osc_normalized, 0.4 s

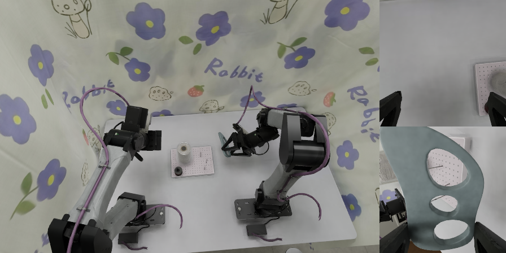R 214 -129 95, -9 79 -60, -2 -61 -80, 57. L 238 187 181, 48 -3 -88, -8 -100 -1, 82. Camera -149 37 898, 52 -2 -86, -6 -100 -1

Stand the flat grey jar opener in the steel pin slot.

[-0.058, 0.239, 0.072, 0.256, -0.002, 0.043, -0.21, 0.001, 0.002, -0.004, 0.000, 0.000, 0.000, -0.83]
